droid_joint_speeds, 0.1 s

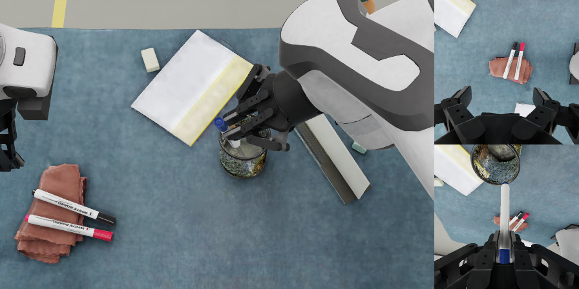R joints 22 -18 -11 -153 53 129 5, 373 -45 229, -4 67 -74, -97 -20 -12, 13. L joints -1 -40 -1 -153 -1 113 46, 334 237 305, 0 -1 -100, -100 3 0, 85. Camera 20 -17 1004, 38 0 -92, -1 -100 0

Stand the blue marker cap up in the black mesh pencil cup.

[0.00, 0.01, 0.01, 0.01, 0.03, 0.01, -0.02, 0.99, 0.00, 0.00, 0.00, 0.00, 0.00, 0.00, 0.00, 0.00]
